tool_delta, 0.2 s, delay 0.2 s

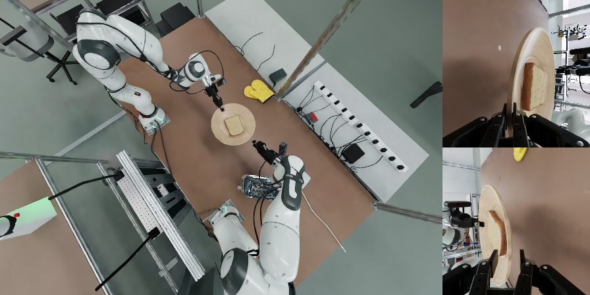R 219 808 162, -53 52 67, 31 85 -42, 36. L 11 848 413, 49 52 -70, 30 -85 -42, 10. Camera 1094, 1 99 17, 100 -1 0

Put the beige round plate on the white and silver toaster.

R504499503501502499499 L517502496500505499490
